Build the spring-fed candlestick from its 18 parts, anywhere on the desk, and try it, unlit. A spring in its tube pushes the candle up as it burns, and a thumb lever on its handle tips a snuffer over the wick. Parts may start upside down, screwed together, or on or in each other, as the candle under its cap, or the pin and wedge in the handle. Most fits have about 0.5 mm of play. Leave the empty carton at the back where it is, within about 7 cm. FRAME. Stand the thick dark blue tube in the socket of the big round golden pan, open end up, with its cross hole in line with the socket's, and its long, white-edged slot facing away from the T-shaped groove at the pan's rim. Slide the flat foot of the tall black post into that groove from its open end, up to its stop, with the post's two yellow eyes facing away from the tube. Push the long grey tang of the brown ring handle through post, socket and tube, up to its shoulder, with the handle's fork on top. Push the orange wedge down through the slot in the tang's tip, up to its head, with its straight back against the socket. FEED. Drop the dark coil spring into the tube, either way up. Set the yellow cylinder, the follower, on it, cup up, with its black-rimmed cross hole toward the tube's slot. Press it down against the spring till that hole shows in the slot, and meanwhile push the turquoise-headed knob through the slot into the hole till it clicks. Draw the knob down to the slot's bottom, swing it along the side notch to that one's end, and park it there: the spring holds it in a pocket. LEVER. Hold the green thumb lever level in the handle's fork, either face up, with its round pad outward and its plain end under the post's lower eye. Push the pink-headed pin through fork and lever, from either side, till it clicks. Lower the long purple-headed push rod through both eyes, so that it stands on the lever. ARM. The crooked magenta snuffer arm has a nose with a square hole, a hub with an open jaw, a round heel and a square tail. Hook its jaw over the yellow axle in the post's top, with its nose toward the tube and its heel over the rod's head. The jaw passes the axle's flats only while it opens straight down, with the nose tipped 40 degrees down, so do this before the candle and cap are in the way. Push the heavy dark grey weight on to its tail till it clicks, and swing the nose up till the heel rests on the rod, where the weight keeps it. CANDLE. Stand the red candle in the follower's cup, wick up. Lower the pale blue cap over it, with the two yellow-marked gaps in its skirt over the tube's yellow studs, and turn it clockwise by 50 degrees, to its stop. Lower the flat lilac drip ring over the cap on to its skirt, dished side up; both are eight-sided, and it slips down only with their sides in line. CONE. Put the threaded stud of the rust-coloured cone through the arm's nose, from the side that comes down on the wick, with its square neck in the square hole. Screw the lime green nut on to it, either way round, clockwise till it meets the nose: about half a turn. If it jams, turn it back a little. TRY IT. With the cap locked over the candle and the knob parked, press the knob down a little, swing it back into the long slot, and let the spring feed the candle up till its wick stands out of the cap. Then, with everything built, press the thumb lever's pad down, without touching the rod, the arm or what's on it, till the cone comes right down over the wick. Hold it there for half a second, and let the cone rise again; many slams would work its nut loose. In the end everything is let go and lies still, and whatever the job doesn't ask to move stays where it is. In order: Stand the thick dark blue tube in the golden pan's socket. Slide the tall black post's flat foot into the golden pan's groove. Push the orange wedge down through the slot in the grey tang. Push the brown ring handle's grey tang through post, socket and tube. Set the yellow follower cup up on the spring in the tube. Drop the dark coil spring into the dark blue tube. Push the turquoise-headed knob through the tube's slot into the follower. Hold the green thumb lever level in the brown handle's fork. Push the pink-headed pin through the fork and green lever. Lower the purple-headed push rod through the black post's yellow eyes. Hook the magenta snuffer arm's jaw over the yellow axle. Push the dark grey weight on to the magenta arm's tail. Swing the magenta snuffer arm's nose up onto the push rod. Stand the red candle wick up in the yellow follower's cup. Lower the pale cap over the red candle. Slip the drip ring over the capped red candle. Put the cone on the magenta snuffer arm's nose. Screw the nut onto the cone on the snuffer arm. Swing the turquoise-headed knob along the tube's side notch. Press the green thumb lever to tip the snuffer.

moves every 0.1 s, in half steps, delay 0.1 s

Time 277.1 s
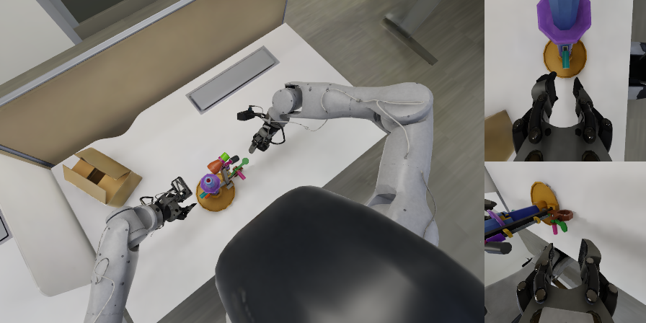C573 R512718326457582462561558554049e599626319 L455714278552575541562500422029e420657175

hold
hold
hold
hold
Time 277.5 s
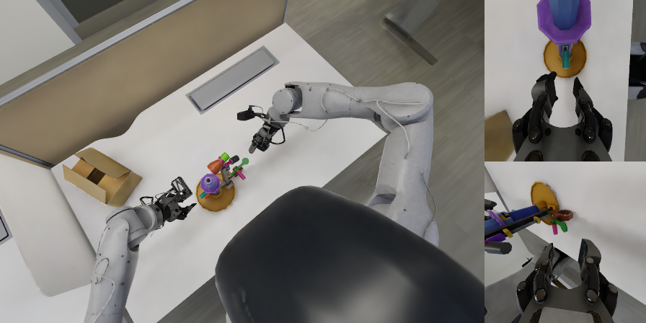C573 R512718326457582462561558554049e599626319 L455714278552575541562500422029e420657175

done
